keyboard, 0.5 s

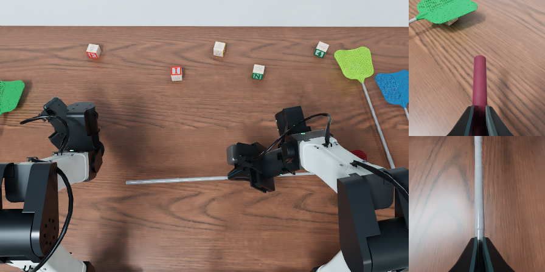R 55 811 256, -79 61 -6, -3 7 100, 7. L -370 816 399, -59 52 61, 70 -3 71, 12. Camera 893, -2 91 41, 100 2 0

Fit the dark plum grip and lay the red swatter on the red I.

R> d54 r4 w13 x5 L> d17 r3 s8 e13 x4
